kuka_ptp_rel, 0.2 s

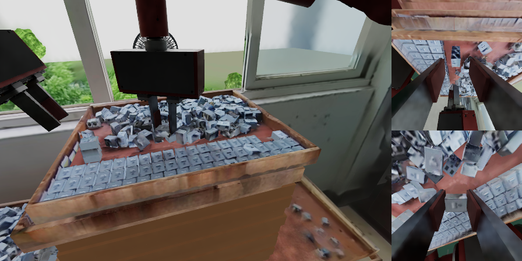R joints 49 112 -18 -39 -33 -104 -89, 438 -21 42, -1 0 -100, -50 -86 0, 28. L joints -49 66 15 -72 34 -90 36, 442 176 84, 1 -41 -91, 100 5 -1, 33. Torso joints 338. Base. Head -14 30. Camera 85 -11 223, 85 -18 -49, -22 -97 -2

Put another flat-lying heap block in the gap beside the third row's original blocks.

R: PTP_REL {A1 0.73, A2 0.46, A3 -2.02, A4 0.48, A5 2.18, A6 0.31, A7 12.34}
R: GRIP(0.0)
L: GRIP(32.8)
